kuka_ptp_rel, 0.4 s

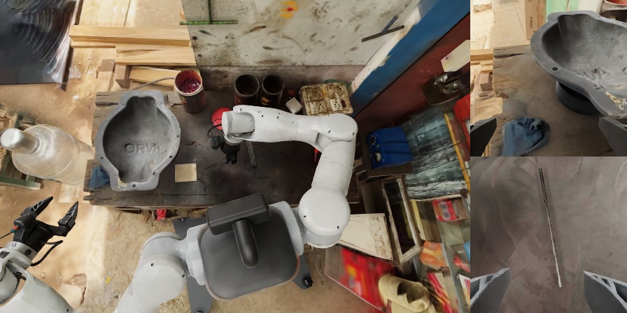R joints -23 -51 3 -102 25 59 55, 316 -33 51, -19 25 -95, 98 -3 -20, 52. L joints 145 -45 -171 -100 -32 29 -80, 248 512 278, 73 -39 -56, -47 -89 1, 80. Camera 42 12 1095, 25 -7 -97, -27 -96 0

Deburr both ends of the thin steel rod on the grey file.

R: PTP_REL {A1 0.32, A2 0.06, A3 -0.42, A4 -0.67, A5 0.47, A6 -0.16, A7 -1.34}
R: GRIP(50.0)
